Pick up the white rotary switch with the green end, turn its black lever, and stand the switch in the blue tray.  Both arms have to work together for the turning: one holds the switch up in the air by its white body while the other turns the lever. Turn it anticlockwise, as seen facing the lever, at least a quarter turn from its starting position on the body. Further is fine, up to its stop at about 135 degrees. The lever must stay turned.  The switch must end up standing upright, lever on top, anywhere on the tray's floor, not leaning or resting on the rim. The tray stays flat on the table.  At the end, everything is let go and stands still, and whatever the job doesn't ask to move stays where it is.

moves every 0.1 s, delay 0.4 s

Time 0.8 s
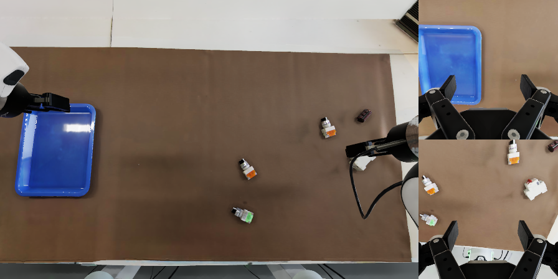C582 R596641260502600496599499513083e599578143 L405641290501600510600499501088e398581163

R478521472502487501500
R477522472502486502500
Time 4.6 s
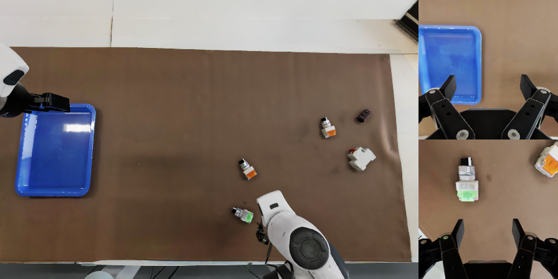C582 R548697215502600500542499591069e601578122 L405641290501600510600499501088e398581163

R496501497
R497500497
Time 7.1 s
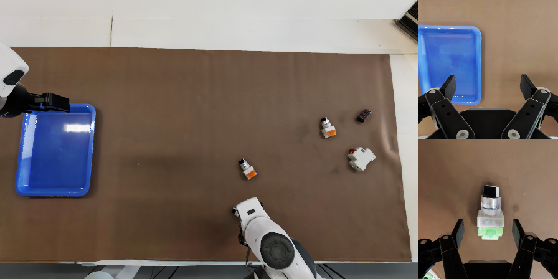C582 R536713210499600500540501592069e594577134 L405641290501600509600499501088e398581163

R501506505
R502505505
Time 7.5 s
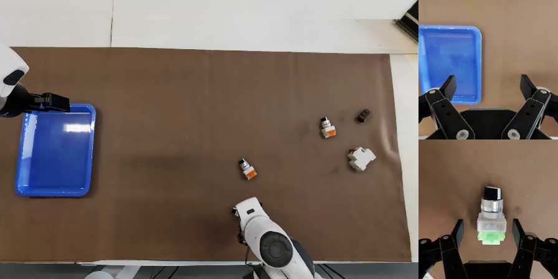C582 R536716209498600500540501592069e593578135 L405641290501600509600499501088e398581163

R502504505
R501503505
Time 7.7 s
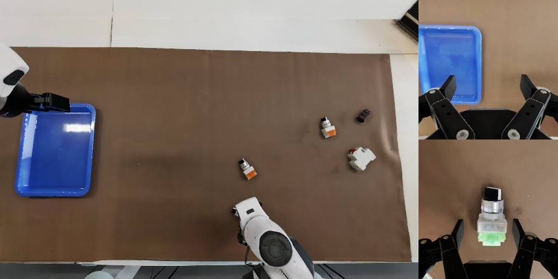C582 R535716209498600500540501592069e593578136 L405641290501600509600499501088e398581163

R500501504
R499500503
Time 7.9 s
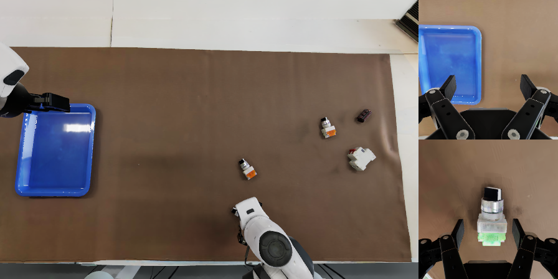C582 R536716209499600500540501591069e593578136 L405641290501600509600499501088e398581163

R498499502
R499499501
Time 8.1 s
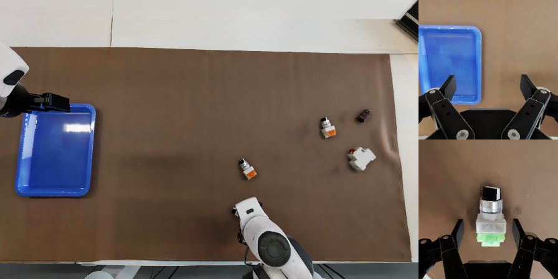C582 R536717210500600500541500591069e593578137 L405641290501600509600499501088e398581163

hold
hold
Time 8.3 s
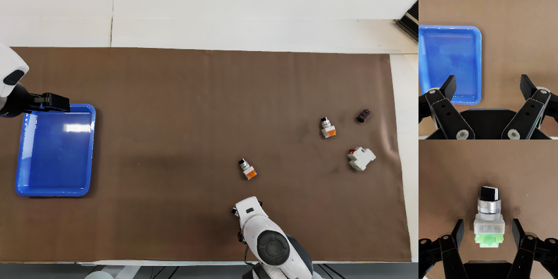C582 R536717210500600500541500591069e592578137 L405641290501600509600499501088e398581163

hold
hold
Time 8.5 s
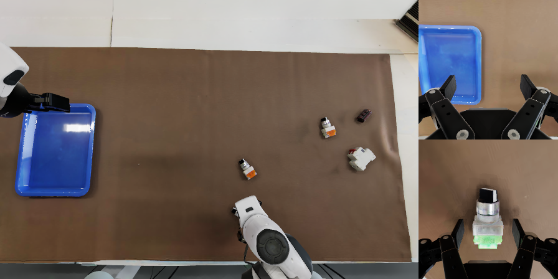C582 R536717211500600500541500591069e592578138 L405641290501600509600499501088e398581163

hold
hold
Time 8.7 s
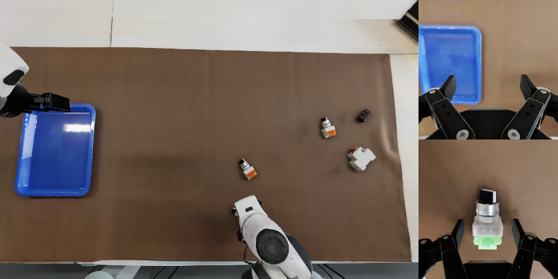C582 R536717211500600500541500591069e592578138 L405641290501600509600499501088e398581163

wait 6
R501499499499500500460
R501499500500500500460
R500499500500500501460
R500499500500500501460
R500499500500500501463
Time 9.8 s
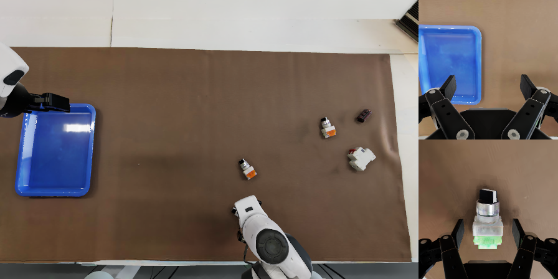C582 R536717211500600500541500591069e592578138 L405641290501600509600499501088e398581163

R500499500500500501462
R500499500500500501462
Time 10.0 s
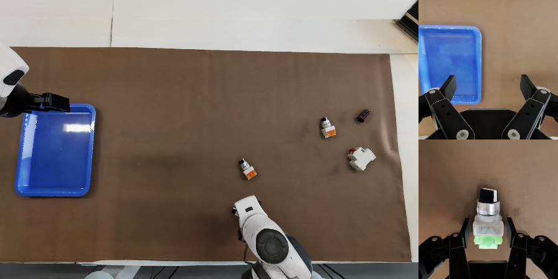C582 R536717210501600500541500591045e592578138 L405641290501600509600499501088e398581163

hold
hold
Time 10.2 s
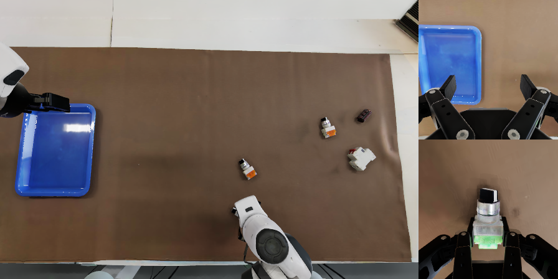C582 R536717210500600500541500591038e592578138 L405641290501600509600499501088e398581163

hold
hold
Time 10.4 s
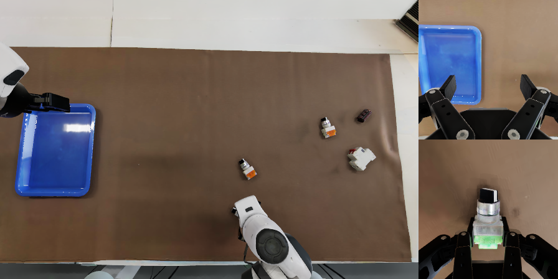C582 R536717211500600500541500591038e592578138 L405641290501600509600499501088e398581163

hold
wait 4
R499491500 L509501494501502498500
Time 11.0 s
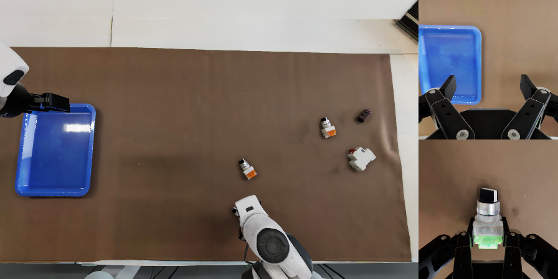C582 R536717211500600500541500591038e592578138 L405641290501600509600499501088e398581163

R499483500 L518503488502505495500
R499473500501498501490 L530504480503508492492
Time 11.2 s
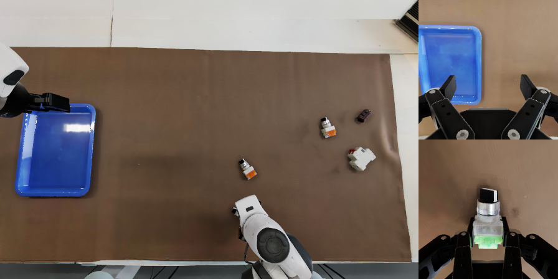C582 R536717211500600500541500591038e592578138 L405641290501600509600499501088e398581163

R500466499501497502490 L538505472504510490492
R499462498501497504490 L541504467506511489492
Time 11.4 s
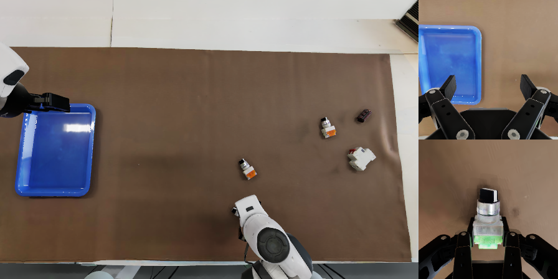C582 R536717211500600500541501591038e592578138 L405641290501600509600499501088e398581163

R495461500502495507490 L542503463506511488494
R492462502503493510490 L542504461507511488494
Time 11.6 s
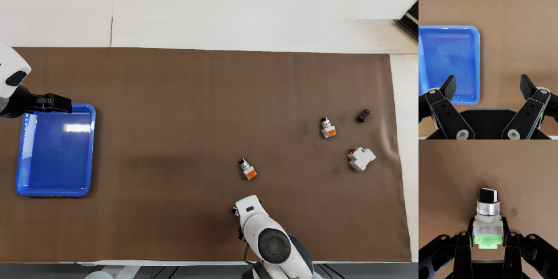C582 R536716211499600500541500591038e593578136 L408641289503600509600497499088e398581163

R490464504504492511490 L541504461507511488494
R493474501503494509490 L531504469506508491500
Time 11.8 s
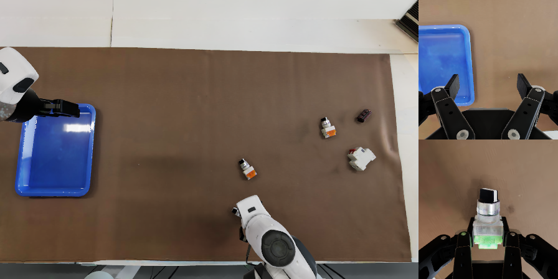C582 R536711212498600501540500592038e595577133 L413642287508599510600493494081e398581160

R490479504502494509490 L531504470506508491495
R485482507502493510490 L534504470506509490495
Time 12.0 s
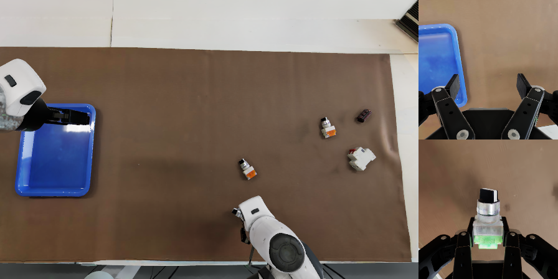C582 R535705213493600503537500593038e597578129 L420643283514598511598487488078e398579155

R480482511503492512490 L539505468506510489495
R482486511503494510490 L531504473505508491500
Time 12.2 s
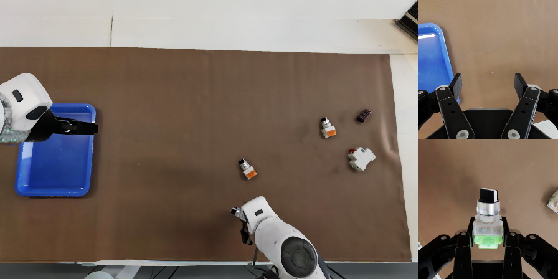C582 R533700214487599505533500594038e600578125 L425644278520597512597482482075e399579150

R480486514503494510490 L531503472506508491494
R477486517502493511490 L534503471506509490494
